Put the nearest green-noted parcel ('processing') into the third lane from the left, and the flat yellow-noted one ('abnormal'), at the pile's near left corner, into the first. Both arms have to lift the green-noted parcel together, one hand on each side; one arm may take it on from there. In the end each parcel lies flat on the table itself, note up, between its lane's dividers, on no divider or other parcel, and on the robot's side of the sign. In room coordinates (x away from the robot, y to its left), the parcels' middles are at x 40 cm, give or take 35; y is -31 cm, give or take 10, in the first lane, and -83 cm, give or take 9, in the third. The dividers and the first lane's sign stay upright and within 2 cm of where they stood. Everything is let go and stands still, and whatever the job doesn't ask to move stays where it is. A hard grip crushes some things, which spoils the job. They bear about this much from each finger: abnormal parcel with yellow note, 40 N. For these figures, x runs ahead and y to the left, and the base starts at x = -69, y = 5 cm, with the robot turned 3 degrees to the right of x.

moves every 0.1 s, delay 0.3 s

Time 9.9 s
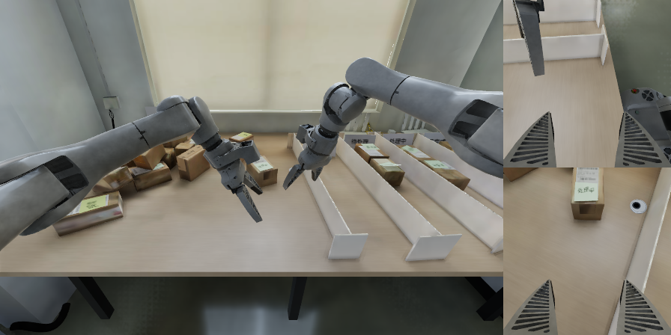C530 R543613407486594530591501542119e588541317 L505614376552586497493500400119e411540312 E500530

B520511499
B520511498
B520511498
B520512498
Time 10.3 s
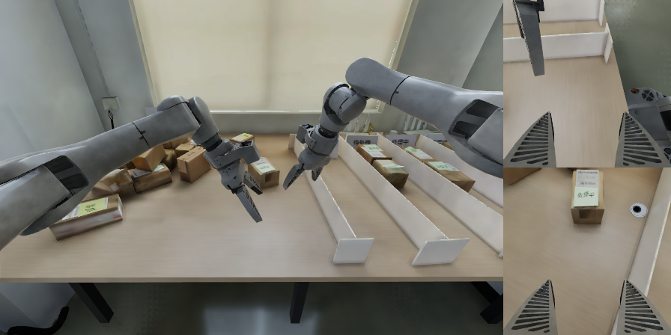C530 R543613407486594530591501542119e588541317 L505614376552586497493500400119e411540312 E500530

B520512499
B520512499
B520511499
B519511499
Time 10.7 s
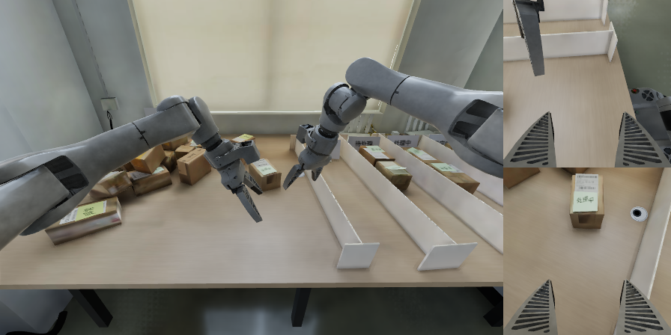C530 R543613407486594530591501542119e588541317 L505614376552586497493500400119e411540312 E500530

B519511499
B519511499
B519511499
B520512498
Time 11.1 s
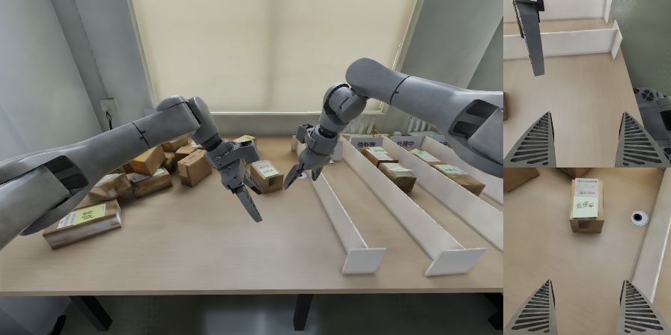C530 R543613407486594530591501542119e588541317 L505614376552586497493500400119e411540312 E500530

B520512498
B520512499
B520512499
B520511499
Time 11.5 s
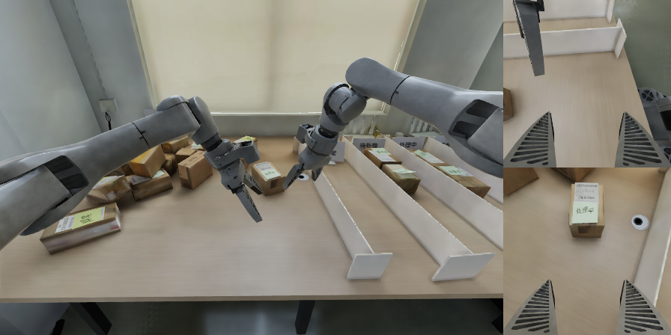C530 R543613407486594530591501542119e588541317 L505614376552586497493500400119e411540312 E500530

B520511498
B520511498
B519511499
B519511499
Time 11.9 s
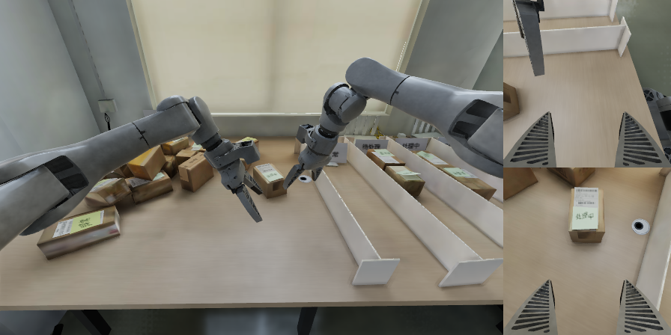C530 R543613407486594530591501542119e588541317 L505614376552586497493500400119e411540312 E500530

B519512499
B519512499
B520512498
B520511498
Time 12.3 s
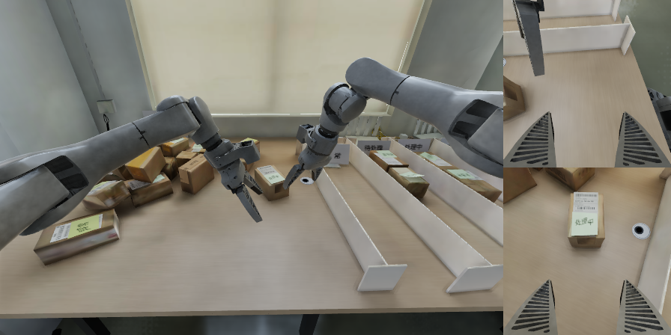C530 R543613407486594530591501542119e588541317 L505614376552586497493500400119e411540312 E500530

B520511498
B520511499
B520511499
B520512499
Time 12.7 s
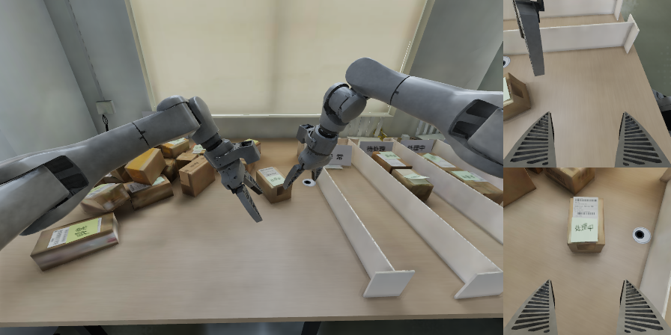C530 R543613407486594530591501542119e588541317 L505614376552586497493500400119e411540312 E500530

B520512499
B519512499
B519512498
B519511498
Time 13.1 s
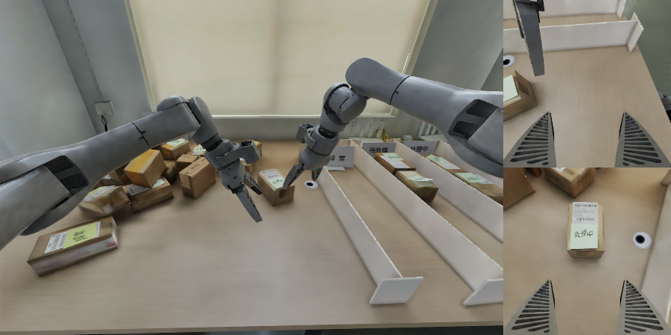C530 R543613407486594530591501542119e588541317 L505614376552586497493500400119e411540312 E500530

B519511498
B520511499
B520511499
B520511499
